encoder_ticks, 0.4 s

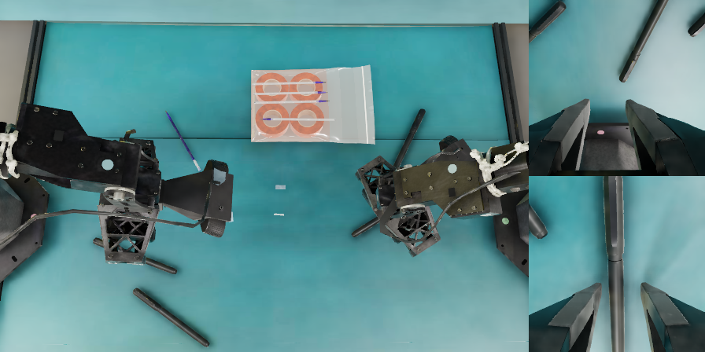R joints 1 5 42 -5 51 151, 15 -198 16, 8 -13 -99, -85 -53 0, 26. L joints -3 -4 24 0 81 -2, -17 187 146, 1 19 -98, -100 2 -1, 24. Camera -167 7 801, 30 0 -95, 1 -100 0
2055,2104,2522,1992,2627,3766,26,2016,1997,2322,2047,2973,2029,24

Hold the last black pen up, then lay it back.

2026,2045,2517,1985,2685,3694,27,2016,1997,2322,2047,2972,2029,26
